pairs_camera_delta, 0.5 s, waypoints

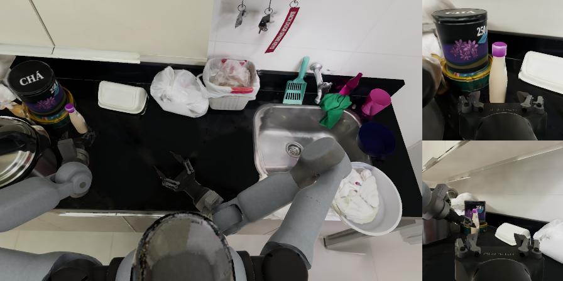R -164 67 984, -73 -64 25, 68 -63 37, 74. L -502 -41 1083, -32 -52 79, 94 -25 22, 77. Camera 1296, 10 -44 -89

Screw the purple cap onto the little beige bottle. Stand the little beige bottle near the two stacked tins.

R: position x=+0 y=+0 z=+0 grip=+2 | L: position x=+2 y=+4 z=-4 rotation rx=-0.1 ry=+0.1 rz=+0.0 grip=+1
